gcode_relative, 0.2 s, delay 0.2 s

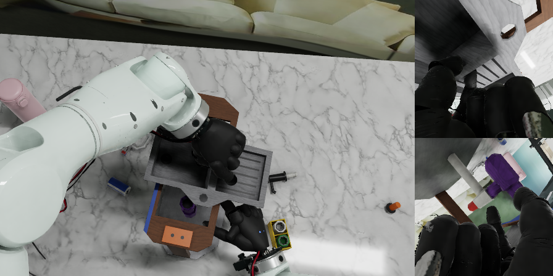R 345 -23 141, 13 99 0, -99 13 -4, 37, tips 9 -126 191, 9 -169 188, -10 -138 116, 10 -132 107, 20 -121 92. L 412 -28 263, -31 21 -93, -11 -98 -18, 13, tips 4 142 189, 5 165 192, -10 135 108, 3 134 100, 19 124 93. Camera 168 -31 1122, 34 3 -94, 8 -100 0

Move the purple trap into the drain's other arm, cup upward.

T1 G91 G1 X2.1 Y16.7 Z1.0 A0.0 B0.0 C0.0 S38.7
T2 G91 G1 X0.0 Y0.0 Z0.0 A0.0 B0.0 C0.0 S0.0
